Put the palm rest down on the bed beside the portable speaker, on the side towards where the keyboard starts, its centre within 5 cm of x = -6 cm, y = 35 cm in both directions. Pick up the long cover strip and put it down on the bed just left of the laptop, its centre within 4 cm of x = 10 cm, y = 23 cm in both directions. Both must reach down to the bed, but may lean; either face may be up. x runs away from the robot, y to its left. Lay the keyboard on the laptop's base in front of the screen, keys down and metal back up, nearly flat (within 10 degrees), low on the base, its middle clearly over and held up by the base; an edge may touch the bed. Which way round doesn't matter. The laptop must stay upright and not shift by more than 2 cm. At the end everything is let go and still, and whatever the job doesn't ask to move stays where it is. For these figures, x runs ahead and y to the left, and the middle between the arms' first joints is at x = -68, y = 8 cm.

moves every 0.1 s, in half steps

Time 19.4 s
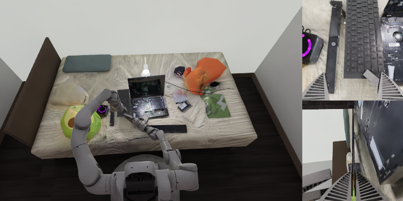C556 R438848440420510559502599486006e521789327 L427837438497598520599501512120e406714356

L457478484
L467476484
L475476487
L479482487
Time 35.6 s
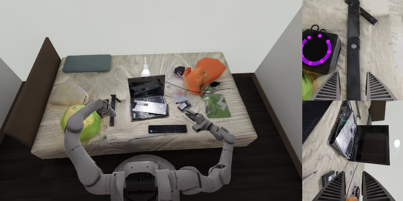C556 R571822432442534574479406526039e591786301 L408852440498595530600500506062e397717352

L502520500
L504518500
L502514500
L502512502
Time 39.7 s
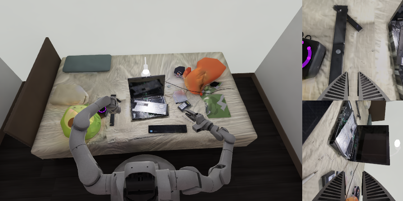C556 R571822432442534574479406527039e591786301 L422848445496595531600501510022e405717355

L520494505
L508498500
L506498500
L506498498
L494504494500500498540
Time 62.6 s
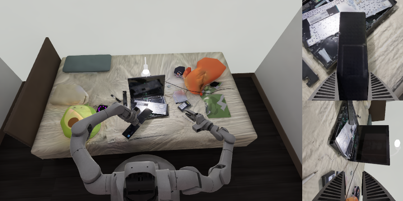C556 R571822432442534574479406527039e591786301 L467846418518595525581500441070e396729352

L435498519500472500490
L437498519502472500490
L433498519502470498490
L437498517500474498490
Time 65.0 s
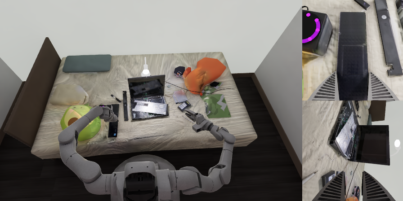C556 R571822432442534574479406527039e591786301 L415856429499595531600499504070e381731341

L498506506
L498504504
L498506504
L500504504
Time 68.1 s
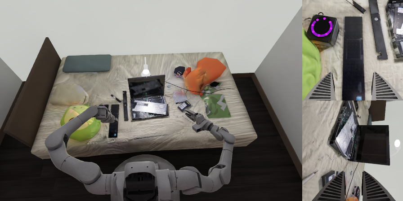C556 R571822432442534574479406527039e591786301 L414835417498595531600500504090e371721331

L504480506
L506492504
L506498500
L506498500
L506498498
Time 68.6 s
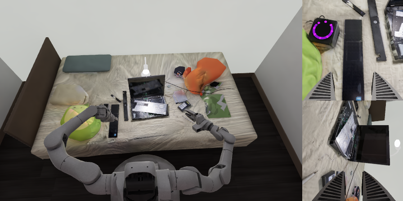C556 R571822432442534574479406527039e591786301 L415834418499595531600500504090e371719330

hold
hold
hold
hold
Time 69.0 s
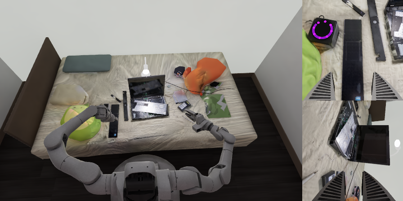C556 R571822432442534574479406527039e591786301 L415833418499595531600500504090e371719330

hold
hold
hold
hold
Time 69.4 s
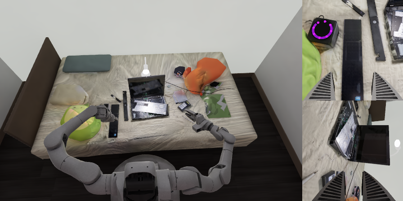C556 R571822432442534574479406527039e591786301 L415833418499595531600500504090e371719330

hold
hold
hold
hold
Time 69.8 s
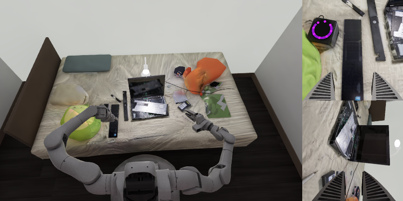C556 R571822432442534574479406527039e591786301 L415833418499595531600500504090e371719330

done
